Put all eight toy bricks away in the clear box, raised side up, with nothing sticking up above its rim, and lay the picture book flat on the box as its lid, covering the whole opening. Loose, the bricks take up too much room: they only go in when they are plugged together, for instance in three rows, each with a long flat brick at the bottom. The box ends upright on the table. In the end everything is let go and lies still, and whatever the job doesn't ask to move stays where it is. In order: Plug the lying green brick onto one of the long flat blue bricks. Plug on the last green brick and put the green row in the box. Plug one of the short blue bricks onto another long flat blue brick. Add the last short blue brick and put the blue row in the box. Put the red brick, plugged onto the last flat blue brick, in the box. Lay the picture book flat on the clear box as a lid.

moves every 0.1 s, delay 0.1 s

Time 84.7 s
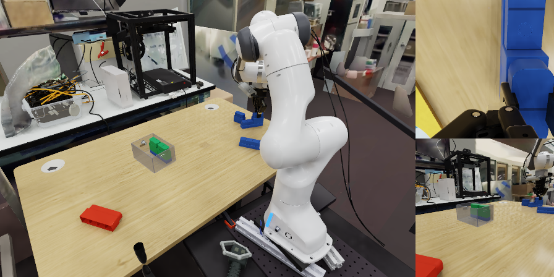C533 R570658546503600502472499596024e550536442

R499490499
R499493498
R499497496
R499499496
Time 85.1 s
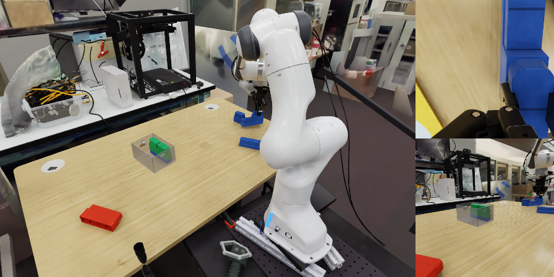C533 R570656547503600503472498596024e550535441

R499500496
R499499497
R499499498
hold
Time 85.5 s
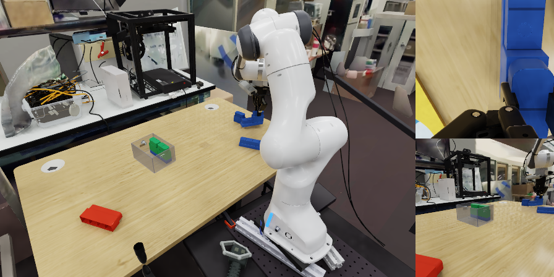C533 R570656546503600502472499596024e550535441

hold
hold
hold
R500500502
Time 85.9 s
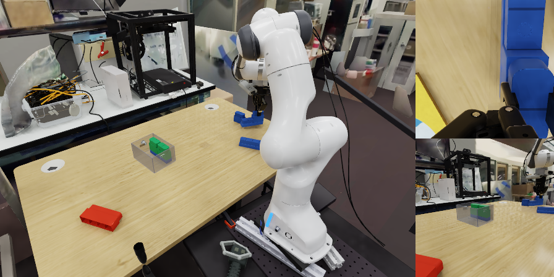C533 R570655546503600501472499596024e550535440

R500500502
R501500502
R501500502
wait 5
R500502501
R500504501
R500506501
R500509501
R500512501
R500514502
R500513502
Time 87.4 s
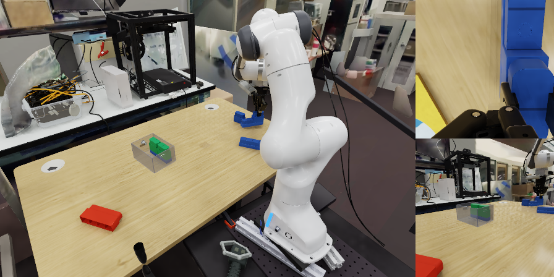C533 R570656545503600501472500596024e550535441

R499511504
R498508505502500501520
R498506506502500501520
R498505506502500501520
